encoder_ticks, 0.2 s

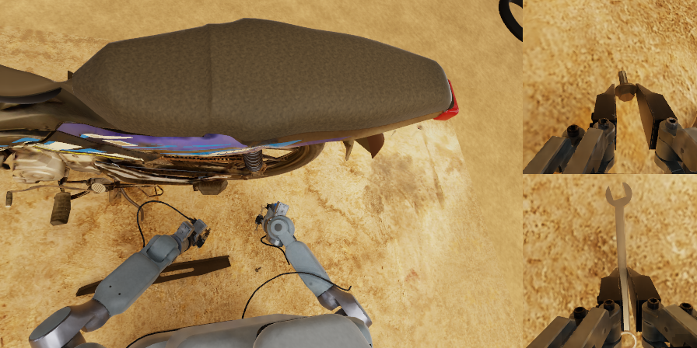R joints -59 56 1 88 90 -31 57, 425 -295 71, 30 -10 -95, -43 -90 -4, 8. L joints 47 -62 29 -81 -39 26 8, 388 -61 76, 30 -63 -71, -73 -63 26, 18. Camera 156 205 1407, 32 -35 -88, -12 -94 33
1382,2687,2054,3055,3069,1700,2692,8,2587,1343,2381,1127,1609,2341,2140,18

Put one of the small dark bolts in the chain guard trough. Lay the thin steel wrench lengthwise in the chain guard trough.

1388,2638,1993,3094,3074,1668,2638,0,2592,1407,2391,1088,1621,2326,2181,0
